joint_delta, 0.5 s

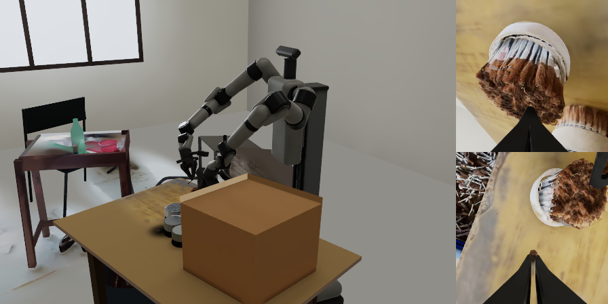R joints -47 23 -60 -66 -16 -25 -57, 474 11 73, -10 50 -86, 68 66 31, 4. L joints 55 158 52 -114 -7 -6 -11, 472 136 62, 38 -31 -87, -20 89 -40, 0. Camera 895 1709 835, -31 -89 -34, -94 33 0

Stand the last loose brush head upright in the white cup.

R535518514473614542494496 L502505498504503492496500
